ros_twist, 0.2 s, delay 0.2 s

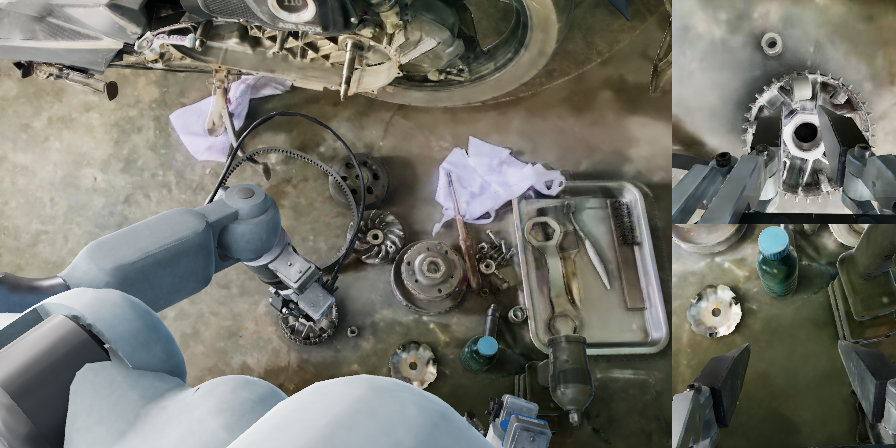R 290 -54 175, 41 22 -88, 47 -88 0, 60. L 245 253 59, 6 -37 -93, -100 -5 -5, 23. Camera 74 48 1208, 25 24 -94, 69 -73 0

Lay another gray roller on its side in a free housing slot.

right_twist: {linear: {x: 0.000, y: 0.000, z: 0.000}, angular: {x: 0.00, y: 0.00, z: 0.00}}
right_gripper: {position: 0.060}
left_twist: {linear: {x: 0.003, y: -0.022, z: -0.008}, angular: {x: 0.01, y: -0.11, z: 0.19}}
left_gripper: {position: 0.024}
